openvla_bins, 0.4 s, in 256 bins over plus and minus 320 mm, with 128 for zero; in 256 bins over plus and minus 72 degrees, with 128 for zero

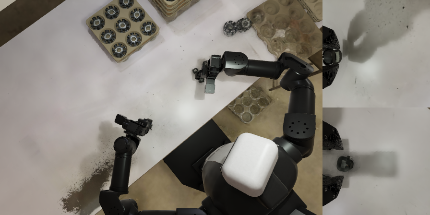R 256 -174 1117, 0 11 99, -99 -12 2, 51. L -71 111 1096, 23 5 97, 37 -93 -5, 29. Camera 1141, 0 -11 -99

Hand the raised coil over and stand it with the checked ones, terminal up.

128 128 125 128 128 128 143 128 128 126 128 128 128 58
